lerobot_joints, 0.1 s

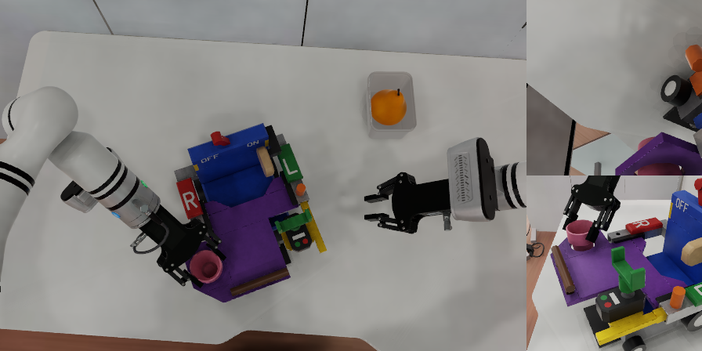R joints 32 84 -102 -62 -79 -81 92, 347 -151 163, 2 71 -71, 100 -3 0, 25. L joints -49 -94 107 45 86 101 -246, 257 109 150, -43 -56 -71, 78 -62 2, 48. Camera 160 18 920, 30 1 -95, 2 -100 0
{"right_j1.pos": 31.8, "right_j2.pos": 84.3, "right_j3.pos": -102.2, "right_j4.pos": -61.7, "right_j5.pos": -79.2, "right_j6.pos": -81.3, "right_j7.pos": 92.1, "right_grip.pos": 41, "left_j1.pos": -48.9, "left_j2.pos": -94.4, "left_j3.pos": 107.1, "left_j4.pos": 45.2, "left_j5.pos": 85.6, "left_j6.pos": 100.8, "left_j7.pos": -246.1, "left_grip.pos": 78}

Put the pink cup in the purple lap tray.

{"right_j1.pos": 31.8, "right_j2.pos": 84.3, "right_j3.pos": -102.2, "right_j4.pos": -61.7, "right_j5.pos": -79.2, "right_j6.pos": -81.3, "right_j7.pos": 92.1, "right_grip.pos": 42, "left_j1.pos": -49.0, "left_j2.pos": -94.9, "left_j3.pos": 107.4, "left_j4.pos": 44.1, "left_j5.pos": 85.9, "left_j6.pos": 100.3, "left_j7.pos": -245.2, "left_grip.pos": 8}
